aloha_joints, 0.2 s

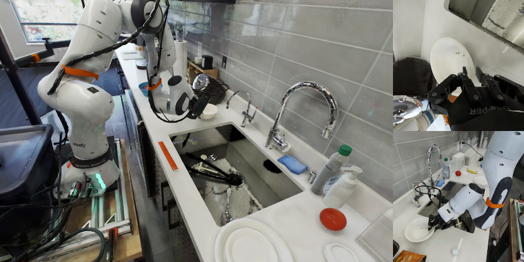R joints 40 36 -12 -134 -11 210 -77, 545 312 207, 54 30 -79, -68 -40 -62, 29. Camera 132 -616 787, 32 76 -57, 93 -36 5
[0.689, 0.630, -0.214, -2.346, -0.199, 3.664, -1.345, 0.33]

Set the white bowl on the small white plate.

[0.661, 0.667, -0.191, -2.309, -0.212, 3.676, -1.333, 0.14]
